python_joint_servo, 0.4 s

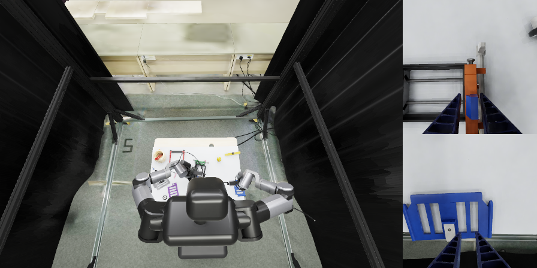R joints -31 -71 71 -107 -47 53 -126, 217 -337 48, 0 1 -100, 100 8 0, 21. L joints -46 39 -71 -88 70 46 138, 271 15 64, -9 -49 -87, -98 19 0, 27. Camera 40 -1 1440, 42 -1 -91, -2 -100 1
right.servo_j([-0.547, -1.241, 1.246, -1.866, -0.821, 0.927, -2.203])
right.gripper.move(0.021)
left.servo_j([-0.807, 0.676, -1.242, -1.543, 1.229, 0.811, 2.412])
left.gripper.move(0.027)

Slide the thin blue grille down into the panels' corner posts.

right.servo_j([-0.541, -1.209, 1.254, -1.821, -0.811, 0.909, -2.211])
right.gripper.move(0.020)
left.gripper.move(0.028)
